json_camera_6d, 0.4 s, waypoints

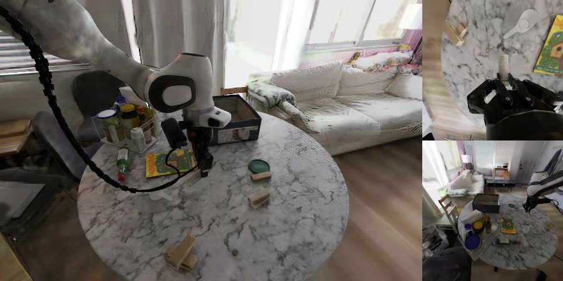R -27 97 658, 4 89 45, -36 -41 84, 28. Camera 573, 1 -82 -57
{"arm": {"position": [-0.027, 0.097, 0.658], "rotation": [-0.931, 0.192, -0.309, -0.362, -0.407, 0.838], "gripper": 0.028}}

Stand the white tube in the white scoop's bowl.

{"arm": {"position": [-0.123, 0.086, 0.645], "rotation": [-0.893, 0.437, 0.111, -0.092, -0.418, 0.904], "gripper": 0.000}}
